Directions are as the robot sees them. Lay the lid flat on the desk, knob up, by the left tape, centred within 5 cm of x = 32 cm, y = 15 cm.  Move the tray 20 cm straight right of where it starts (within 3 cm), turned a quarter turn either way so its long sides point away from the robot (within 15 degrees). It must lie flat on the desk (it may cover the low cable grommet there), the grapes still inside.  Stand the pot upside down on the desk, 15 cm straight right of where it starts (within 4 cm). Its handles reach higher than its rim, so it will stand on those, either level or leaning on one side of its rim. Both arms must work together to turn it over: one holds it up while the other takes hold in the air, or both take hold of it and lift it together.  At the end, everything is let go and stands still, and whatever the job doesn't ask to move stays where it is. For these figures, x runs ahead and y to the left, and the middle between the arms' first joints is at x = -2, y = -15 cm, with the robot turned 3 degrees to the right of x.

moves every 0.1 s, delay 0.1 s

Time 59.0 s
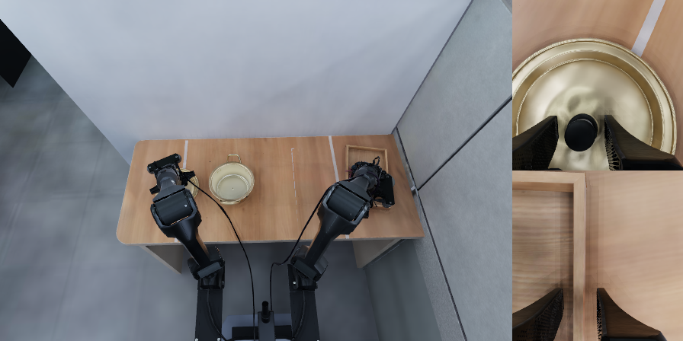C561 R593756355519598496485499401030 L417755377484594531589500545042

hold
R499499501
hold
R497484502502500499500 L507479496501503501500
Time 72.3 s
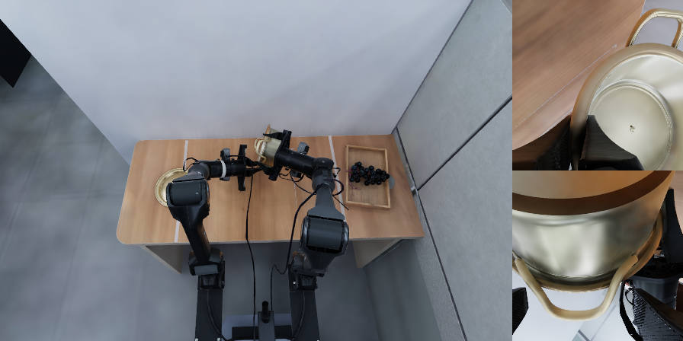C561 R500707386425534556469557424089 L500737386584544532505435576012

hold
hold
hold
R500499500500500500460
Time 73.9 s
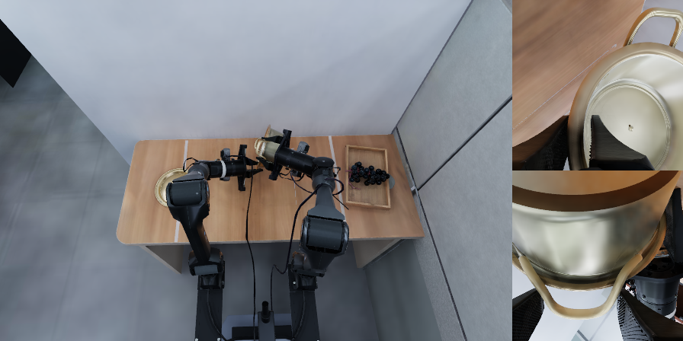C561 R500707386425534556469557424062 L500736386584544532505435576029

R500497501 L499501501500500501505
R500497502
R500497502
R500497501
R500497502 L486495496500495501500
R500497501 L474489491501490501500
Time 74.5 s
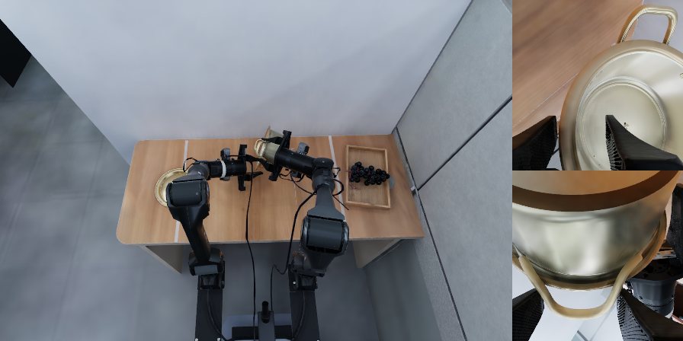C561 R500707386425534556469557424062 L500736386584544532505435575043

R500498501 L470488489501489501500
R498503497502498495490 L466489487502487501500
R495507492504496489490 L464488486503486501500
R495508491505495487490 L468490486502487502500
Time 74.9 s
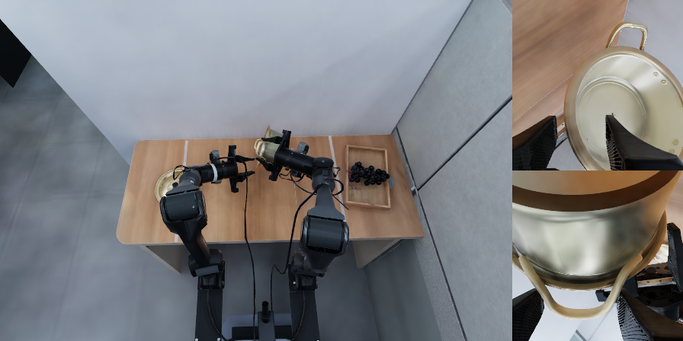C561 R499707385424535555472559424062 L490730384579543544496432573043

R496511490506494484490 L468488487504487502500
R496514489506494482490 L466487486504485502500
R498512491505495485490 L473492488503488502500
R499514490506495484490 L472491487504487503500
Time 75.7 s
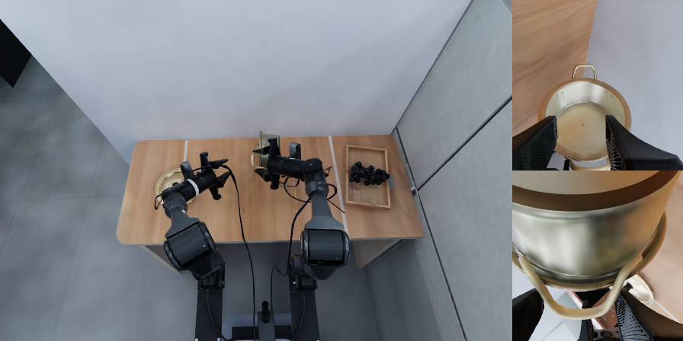C561 R496713378430552549505572431062 L470719377559539570479423560043

R503521486508492479490 L500505497
R504522485509491478490 L500504497
R506523486510491478490 L500504498
R507523487510491478490 L500503498
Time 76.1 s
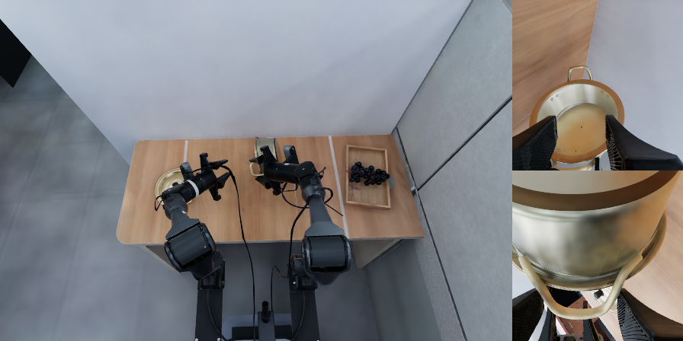C561 R495719373436562545528574438062 L470720377559539570479423560043

R509523488510490478490 L500502499
R510522488511490478490
R512521489511489478490
R513521489511489478490
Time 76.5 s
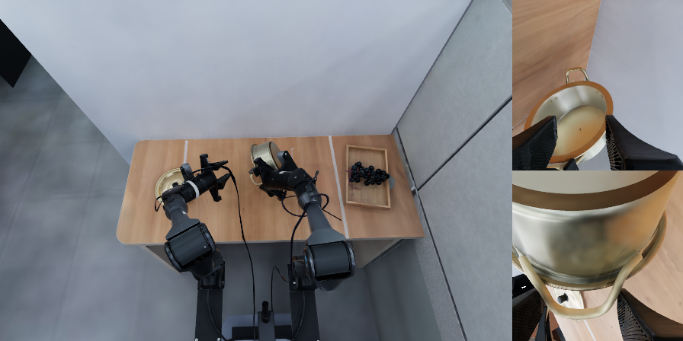C561 R496726367445571544552570451062 L470720376559539570478424561043

R514520490512489479490
R515520491512488479490
R516519492513488480490
R516518493513488480490
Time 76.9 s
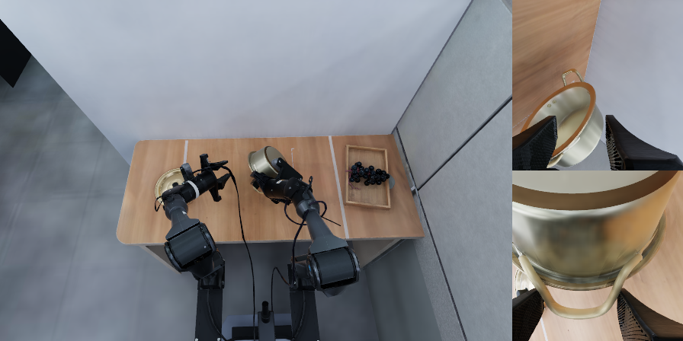C561 R499732362455578543572561467062 L470720376559539570478424561043

R517517494513488480490
R518516495513487480490
R519515497514487480490
R518514497514487480490
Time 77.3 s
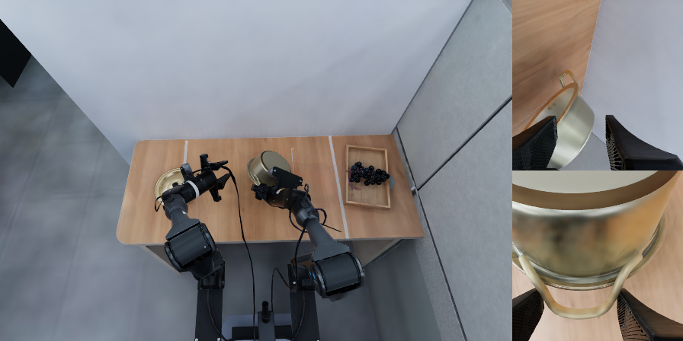C561 R503738358464581545587547485062 L470720376559539570478424561043

R519513498514486481490
R519512499514486482490
R518511499515486482490
R518510500515486482490
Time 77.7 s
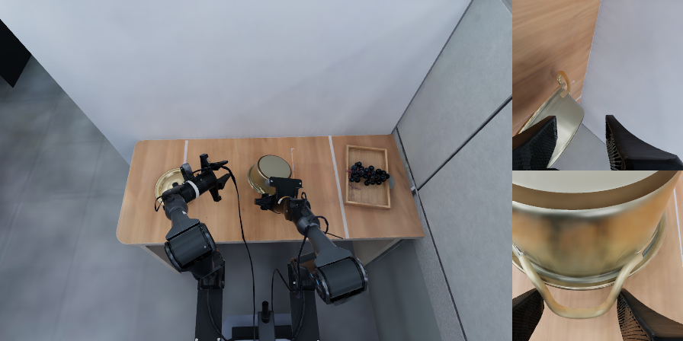C561 R509744355473583549596529505062 L470720376559539570478424561043

R519512501515486482490
R517513502514486484490
R511508503511490489490
R506508505509494494490
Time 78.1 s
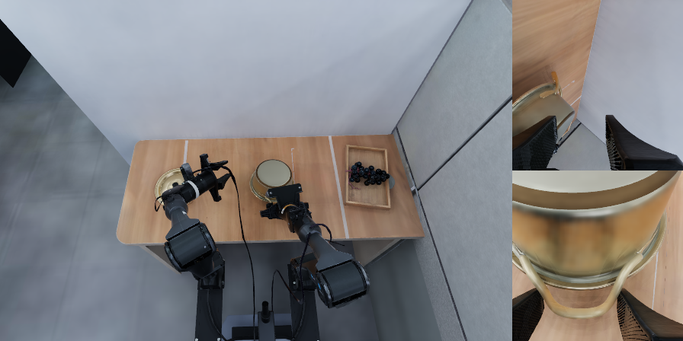C561 R515749353480582554597508523062 L470720376559539570478424561043

R504509506506497497490
R503511506505499498490
R502510505504499499490
R502509504504499499490
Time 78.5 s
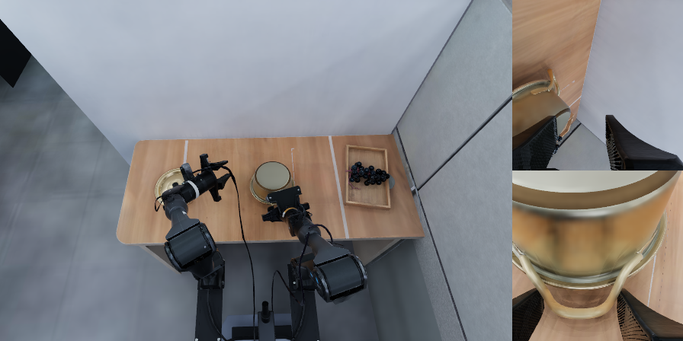C561 R516752353481580557596503528062 L470720376559539570478424561043

R502508504504499499490
R502509502
R503510501
R503509500
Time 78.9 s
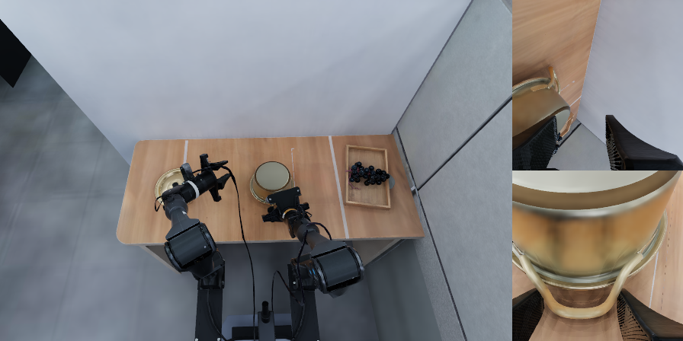C561 R516754355481578559596501529062 L470720376559539570478424561043

R502507499
R502506498
R502506497
R502506497
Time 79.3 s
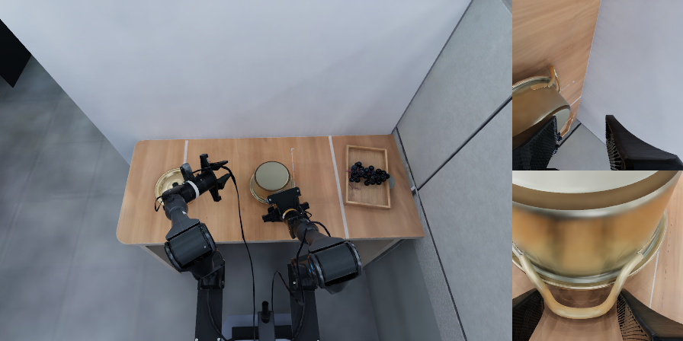C561 R516755355481578560595500530062 L470720376559539570478424561043

R502505497
R502505497
R502504497
R502503497
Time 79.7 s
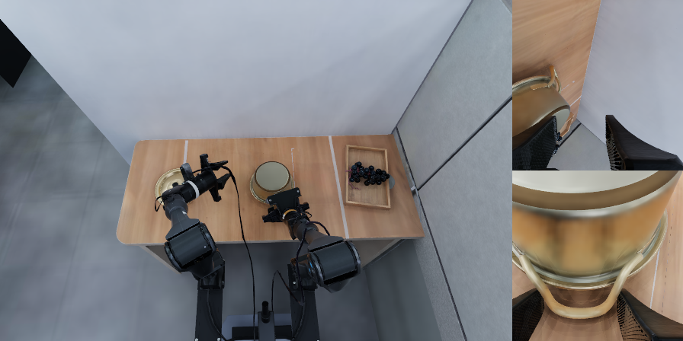C561 R516755355481577561595500530062 L470720376559539570478424561043

R502503497
R501502498
R501502498
R501502498
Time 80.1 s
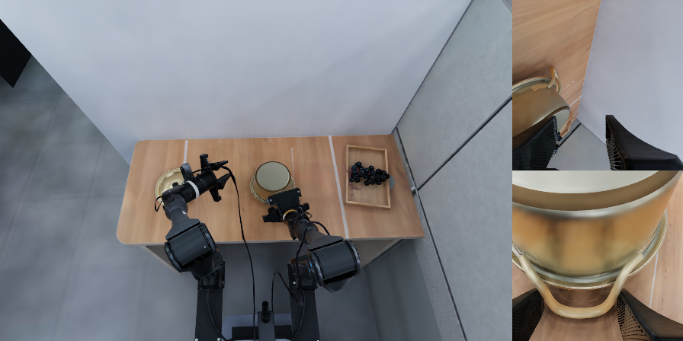C561 R516756355481577561596501529062 L470720376559539570478424561043

R501502498
R501502498
R501502498
R500502498
R500502498
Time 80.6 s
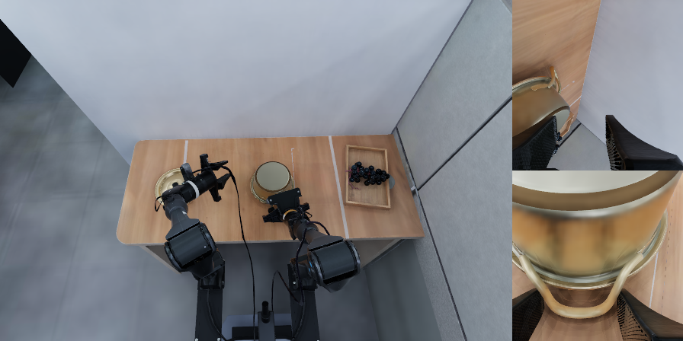C561 R516756355481577561596501529062 L470720376559539570478424561043

R500501498
R500501498
R500502498
R500501498499499499523
R500501498499499499523
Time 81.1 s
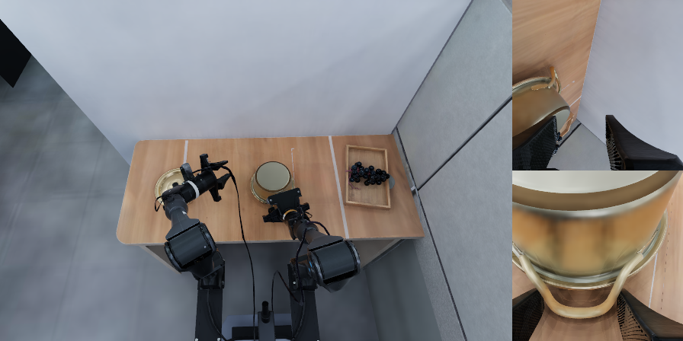C561 R516756355481577561596500529064 L470720376559539570478424561043

R500501499499500500519
R497494507503500501500
R496491511505500502500
R496491510505500502500
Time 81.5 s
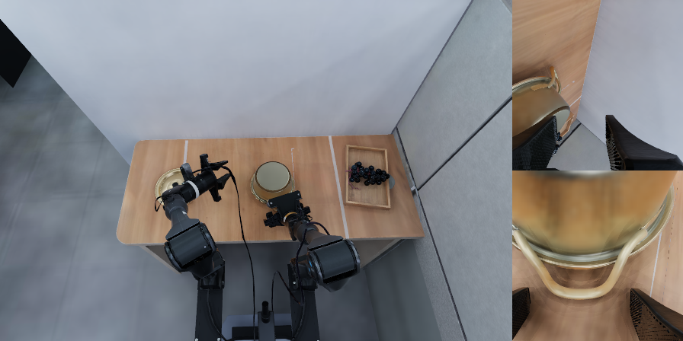C561 R517758352483581556596500529084 L470720376559539570478424561043

R497492509504500501500
R499483502503500501500
R502473495503500501500
R504467489
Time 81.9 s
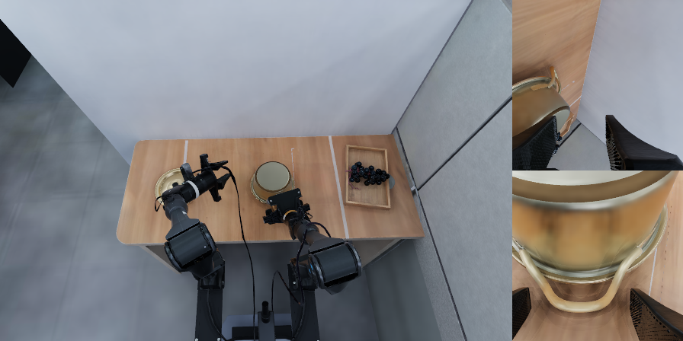C561 R517754354481578560596500529084 L470720376559539570478424561043

R505468485
R505468484
R505468484497500499500
R505480488497500499500
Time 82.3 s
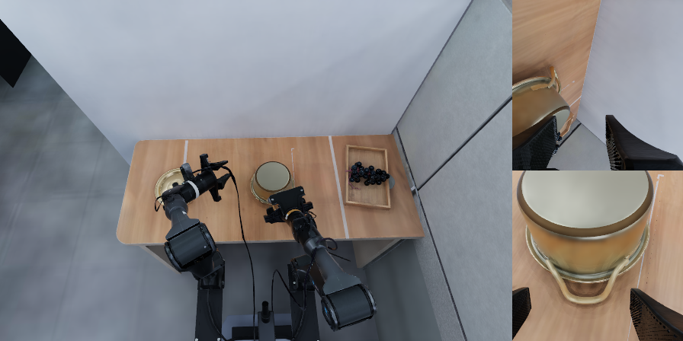C561 R517742351480576561595500530084 L470720376559539570478424561043

R503491493
R503498496
R502499498
R501499498
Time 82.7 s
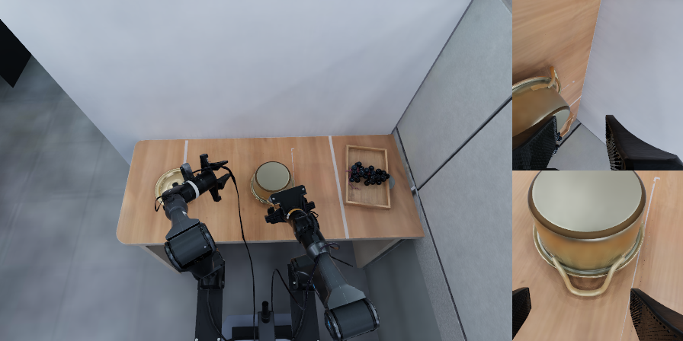C561 R518739349481578560595500530084 L470720376559539570478424561043

hold
hold
hold
hold
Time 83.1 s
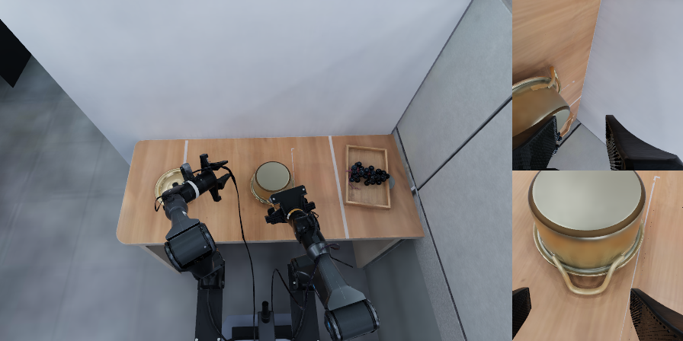C561 R518739348481578559595500530084 L470720376559539570478424561043

hold
hold
hold
hold
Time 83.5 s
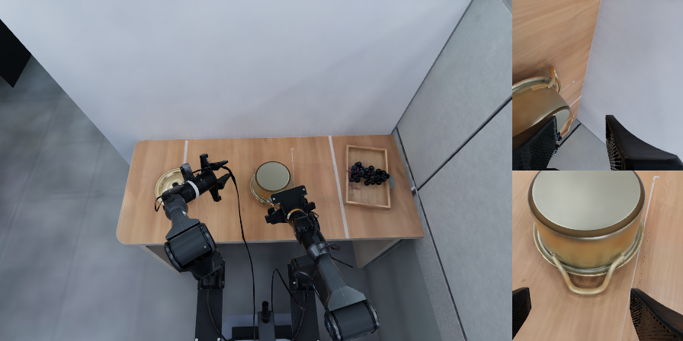C561 R518739348481578560596501529084 L470720376559539570478424561043

hold
hold
hold
hold
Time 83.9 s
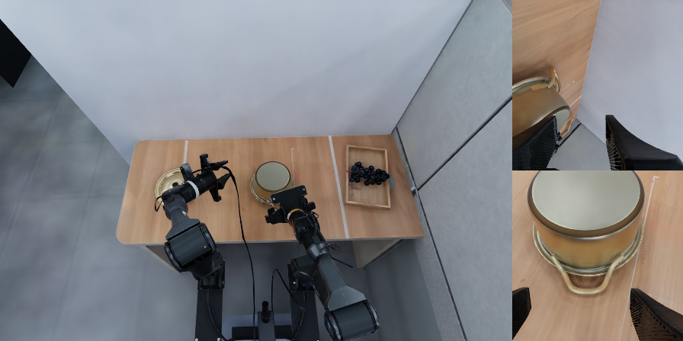C561 R518739348481578560596500530084 L470720376559539570478424561043

hold
hold
hold
hold
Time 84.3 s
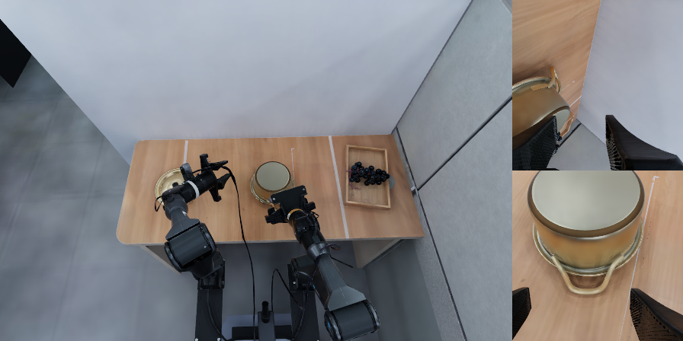C561 R518739348481578560596500530084 L470720376559539570478424561043

done
